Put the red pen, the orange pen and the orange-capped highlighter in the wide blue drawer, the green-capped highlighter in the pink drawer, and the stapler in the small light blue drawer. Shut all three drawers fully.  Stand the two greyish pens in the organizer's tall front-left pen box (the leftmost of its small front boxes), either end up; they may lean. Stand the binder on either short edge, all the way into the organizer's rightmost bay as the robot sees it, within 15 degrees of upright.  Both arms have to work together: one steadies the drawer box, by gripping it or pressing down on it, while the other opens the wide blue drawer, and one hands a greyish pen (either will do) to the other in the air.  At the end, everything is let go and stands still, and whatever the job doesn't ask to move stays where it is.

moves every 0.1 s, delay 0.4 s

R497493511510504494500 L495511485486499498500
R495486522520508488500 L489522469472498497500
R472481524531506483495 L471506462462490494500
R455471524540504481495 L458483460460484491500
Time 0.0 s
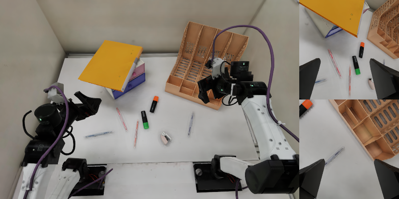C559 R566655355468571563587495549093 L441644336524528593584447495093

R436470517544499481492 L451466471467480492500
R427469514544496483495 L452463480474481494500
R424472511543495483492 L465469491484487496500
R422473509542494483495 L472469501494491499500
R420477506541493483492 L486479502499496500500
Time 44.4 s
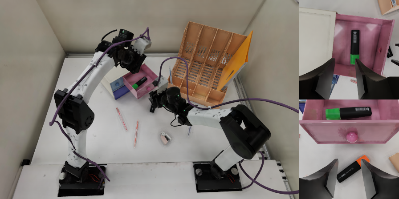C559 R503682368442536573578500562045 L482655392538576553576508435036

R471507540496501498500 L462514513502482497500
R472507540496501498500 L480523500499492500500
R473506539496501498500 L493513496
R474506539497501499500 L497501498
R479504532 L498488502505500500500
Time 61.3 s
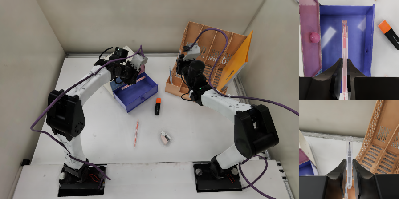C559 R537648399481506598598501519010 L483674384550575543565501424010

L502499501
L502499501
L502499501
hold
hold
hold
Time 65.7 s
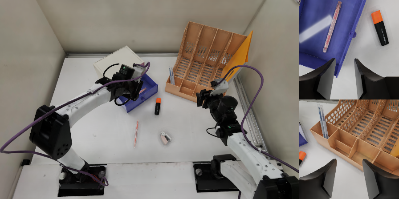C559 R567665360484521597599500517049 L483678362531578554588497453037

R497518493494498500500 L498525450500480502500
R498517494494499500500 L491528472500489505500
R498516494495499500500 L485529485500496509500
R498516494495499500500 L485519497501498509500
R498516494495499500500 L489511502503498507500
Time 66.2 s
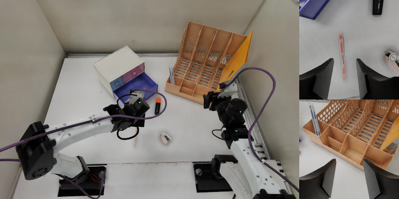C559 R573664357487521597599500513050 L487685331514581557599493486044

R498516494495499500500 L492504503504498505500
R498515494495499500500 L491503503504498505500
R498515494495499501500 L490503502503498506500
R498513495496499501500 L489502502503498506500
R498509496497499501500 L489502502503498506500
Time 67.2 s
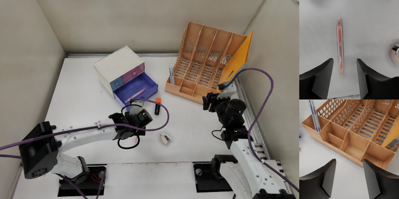C559 R572666356486524596599500514050 L486693325511583555599494490045

R500506497 L491503500502499505500
R500506497 L493503499501500504500
R500506497 L494503498500500504500
R500506497 L496502498500500503500
R500506497 L497501498
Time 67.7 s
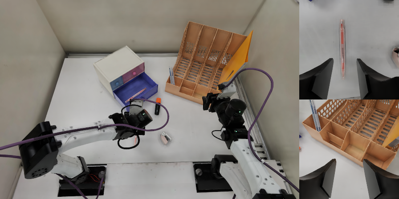C559 R572666356486524596599500514050 L485693326508582557600496491045

R500506497 L497501498
R500506497 L497502498
R500506497 L497501498
R500506498 L497502498
R500504498 L497502498
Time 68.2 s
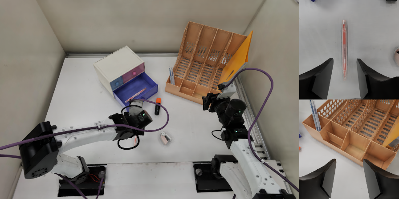C559 R572666356486524596599500514050 L484693326507581558600497491045

R500503499 L497501498
L497502498
L497502498
L497501498
L502508500501500500500
L507515503502500498500
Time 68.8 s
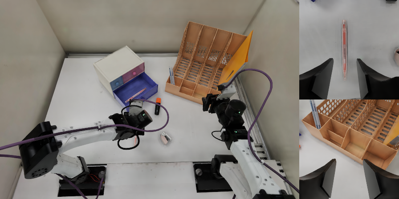C559 R572668355486526596599500515050 L484693326507581558600498491045

L507527503
L506534503
L503532501501500500500
L502526500501500500500
L501518500500500501500
L498515498500500502500
L498510499500500502460
L498507499500500501460
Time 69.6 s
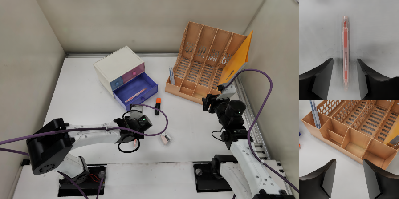C559 R572668355486526596599500515050 L483704326505582557600500491045

L496507498499500502466
L495507497499500503491
L495507497499500503491
L495507497499500503491
L487499491496502507491
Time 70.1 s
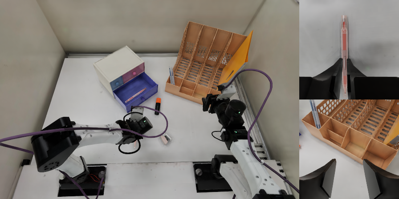C559 R572668355486526596599500515050 L484707326506581558600499491010

L478491485493504512491
L484468491493512511491
L494444499494520508491
L513429527499532499491
L526423551504541491491
L521433563506545491491
L519443565506548491491
L520450567507549490491
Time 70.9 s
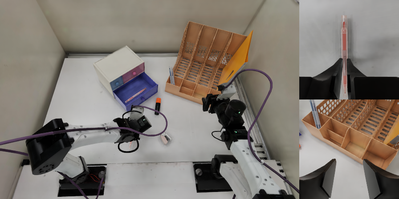C559 R572668355486526596599501515050 L481701325504584554598508481010

L521455569507549490491
L518464571507546490491
L515469570507544490491
L512476565507536491491
L509480560507528492491
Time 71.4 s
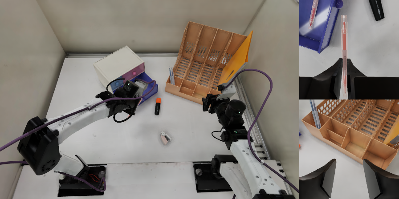C559 R572668355486526596599501515050 L483680350531581550584501445010

L507489540505517494491
L506494524503508494491
L506494507501505495491
L507489503502504494491
L509487502502504494491
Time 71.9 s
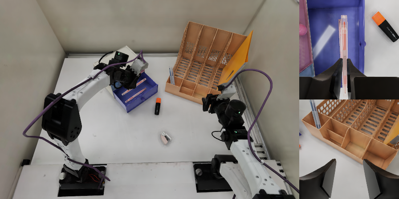C559 R572668355486526596599501515050 L483676380551576540560502420010

L509487502502504494491
L509487502502504494491
L509487502502504494491
L509487502502504494491
L508488503502504495491
L506488504503503496491
L504489505503501497491
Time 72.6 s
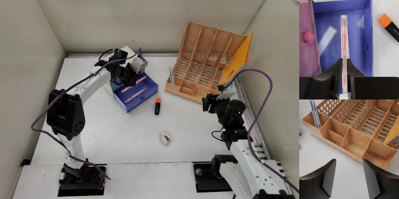C559 R572668355486526596599501515050 L482677383552576539558502419010

L502491505502501498491
L502492505
L502492505
L501493504
L501494504
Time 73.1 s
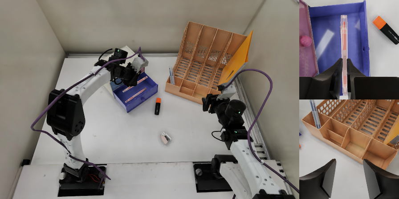C559 R572668355486526596599501515050 L484676382555575537556500417010

L500495504
L500494504
L500495504
L500495504
L500495504
L501495504
L500495504
L501495504
L500495504
L504499512506499497491
L507503520511499495491
L508518519511499495491
L506535513507499497491
L504545506503499498491
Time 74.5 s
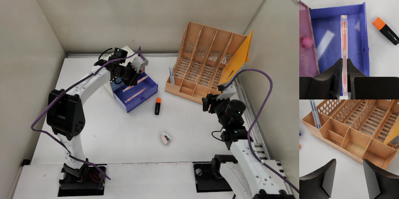C559 R572668355486526596599501515050 L485675383556574537555500417010

L503550503501499499491
L500548497498499501491
L498543492495500502491
L498526494497499501514
L499514497498499500513
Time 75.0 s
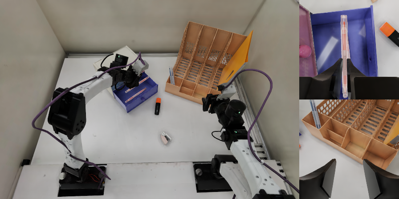C559 R572668355486526596599501515050 L486685386558569542555504417010

L500506498500499500512
L500504499
L500505498
L499505497
L498506497
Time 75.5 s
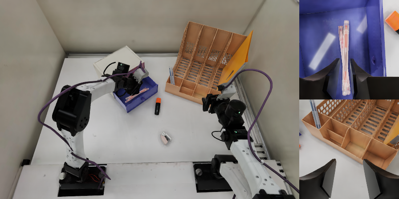C559 R572668355486526596599501515050 L485697384557572540555502417021

L494499488494499502500
L490492479489499504500
L489471479488496505505
L489446485490492504505
L497425499497476502511
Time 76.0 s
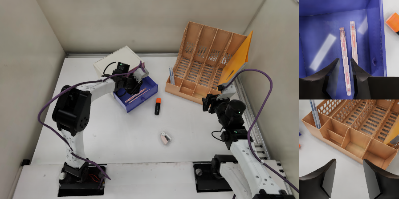C559 R572668355486526596599501515050 L486696385557571540555502417022

L501418505502462501508
L517449492501445500515
L532483477498434499510
L543514461494435501516
L545530455493439503510
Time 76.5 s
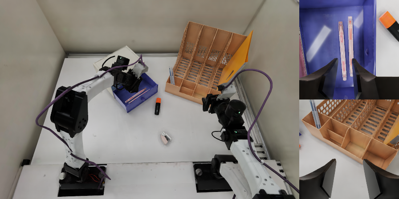C559 R572668355486526596599501515050 L484685383552576539563497422031

L539540464493453504513
L536541477495465504506
L518533489498480504500
L505525497500492505500
L494511502502496504500
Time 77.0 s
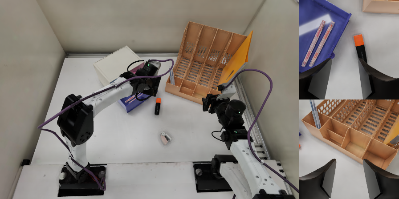C559 R572668355486526596599501515050 L505680370524579557594495467052

L492504504503497504500
L492504504503497504500
L491504503502497504500
L491504503502497504500
L491504503502497504500
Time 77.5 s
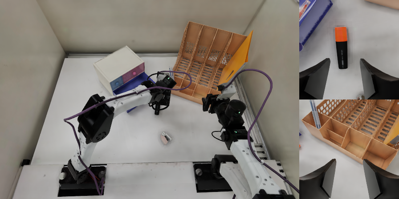C559 R572668355486526596599501515050 L515692364514583555598496482057

L491504503502497504500
L491504503502497504500
L491504503502497504500
L493504502502497504500
L495504501501498503500
L496503500
L497503500
L498504499
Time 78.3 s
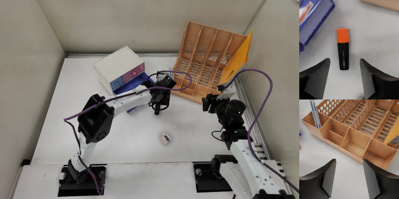C559 R572668355486526596599501515050 L514692364512582556598497483057

L498504499
L498503499
L498504499
L498504499
L498504499
L498504499
L498504499
L502513503501499499500
L506521507503499497500
L506531506503499497500
L505537506502500498500
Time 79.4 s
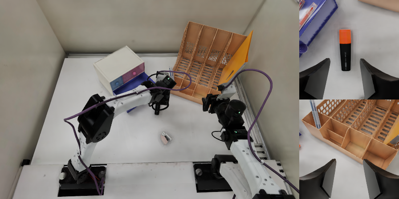C559 R572668355486526596599501515050 L513692365510581557599499484057

L501531502500500499500
L498524500499500500500
L499510500500500500460
L501502502501500499460
L501500502500500499460
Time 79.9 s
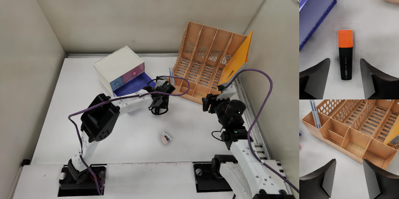C559 R572668355486526596599501515050 L513703365509582557599500484057

L501500502500500499474
L500500502500500499474
L501500501500500499474
L493491494497500503490
L485482487493501507490
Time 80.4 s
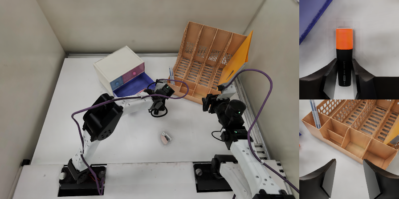C559 R572668355486526596599501515050 L512707365508582557599501484026

L480456484492504509490
L476430482491508510490
L479405488494518508490
L484385495498527503490
L478391514502543502490
L470408527505557505490
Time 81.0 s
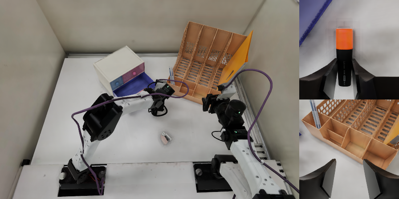C559 R572668355486526596599501515050 L509706362503585552598506483026

L456446540505561509490
L451475548505561512490
L455492545504550510490
L464497542503540507490
L481505527501524503490
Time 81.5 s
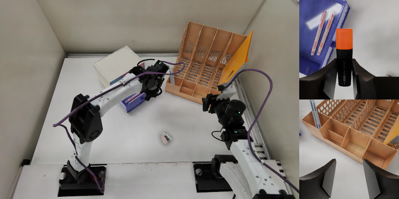C559 R572668355486526596599501515050 L501674369516585550586513451027

L492511513499511500490
L503506500498506497490
L508499497499504496490
L509496498500504495490
L509495498500504495490
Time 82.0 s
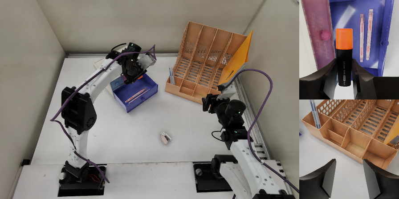C559 R572668355486526596599501515050 L480674388523587544558524422026

L509495499500504495490
L509495498500504495490
L509494498500504496490
L509494499500504496490
L509494499500504496490
L508494499500503496490
L508494499500503496490
L508494499500503496490
L508494499500503496490
L516498505504505492490
L523502512508506488490
L522516513508505489490
L518525510507504492490
L514528507506503494490
L511531505504503495490
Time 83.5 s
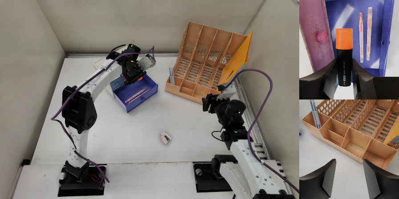C559 R572668355486526596599501515050 L481677388525587542556522420026

L508530498501503497490
L505529494498503499490
L505519495498502499514
L506510497499502499510
L507503498500502498509
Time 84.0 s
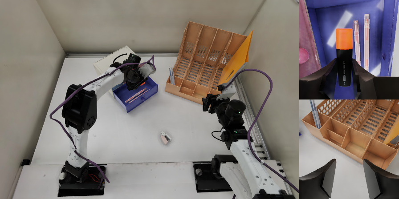C559 R572668355486526596599501515050 L483691388530585543555521419026

L507500499
L506500498
L506501497
L501493488496502501500
L496486479492502503500
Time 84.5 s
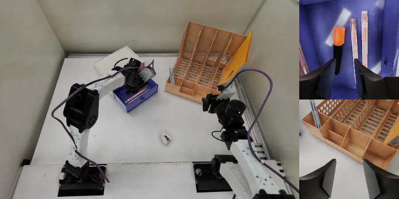C559 R572668355486526596599501515050 L483696387529586541555520419036

L496465477491501503505
L498443481493501501505
L511425486500499497511
L520420484504498493507
L533442463504497491513
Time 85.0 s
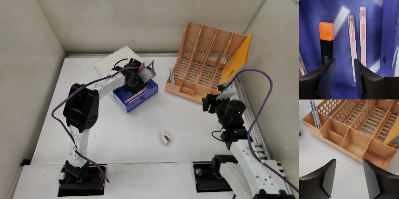C559 R572668355486526596599501515050 L482697385527589537554518418036

L544462447503497489509
L546483431500498490515
L544497425497498492509
L542502428497497492514
L540501431497495492509
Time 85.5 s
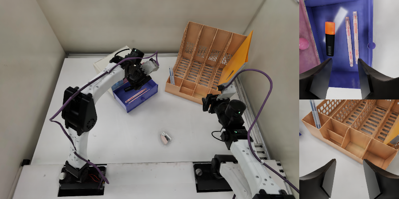C559 R572668355486526596599501515050 L488678380530587538555517418052

L541499431498495491515
L543497431498496490509
L545496432499498489514
L546497434499499488508
L540503446500500490510
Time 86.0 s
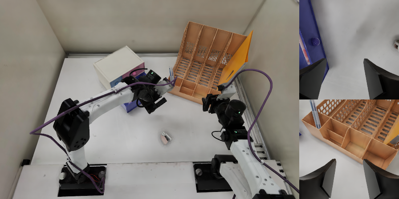C559 R572668355486526596599501515050 L504682349536588530552508415072

L534509457501501491505
L516514476501500495500
L502519488500500499500
L496514498
L498507500
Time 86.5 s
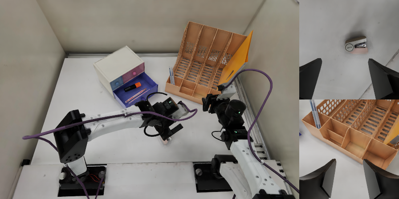C559 R572668355486526596599501515050 L520686321543587524547500412089

L501502502
L502500502
hold
hold
hold
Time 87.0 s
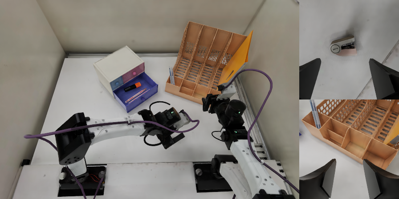C559 R572668355486526596599501515050 L521691316544587522546499411091

L507508505503499496500
L514515509504499493500
L512528509504499495500
L510535509503500497500
L502533504501500500500
L495527501500499503500
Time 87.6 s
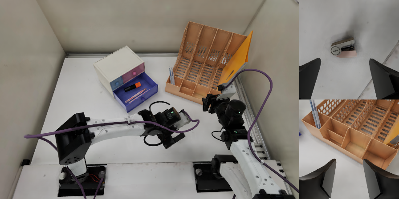C559 R572668355486526596599501515050 L522692316546586523546499411091

L496514501500499502460
L499505503501499500460
L500501503501500499460
L500500502501500499460
L499500502501500500460
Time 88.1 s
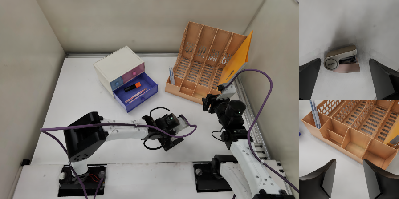C559 R572668355486526596599501515050 L523705317545586523546500411086

L498501502500499500460
R493493507505501500500 L489493497498500505490
R486487513510502500500 L480486493496501509490
R460492517513497502500 L471465495496501509490
R440497519513493504500 L465443497497502507490
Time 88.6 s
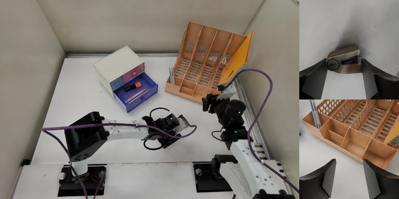C559 R572668355486526596599501515050 L523705317545586524546500411062

R425512517509488505500 L451435505499502502490
R420515516508486505500 L443433511501502497490
R418519513506485505500 L428447510500501498490
R417520510505484505500 L415466503497502502490
R417520510504484504500 L411478497494503505490
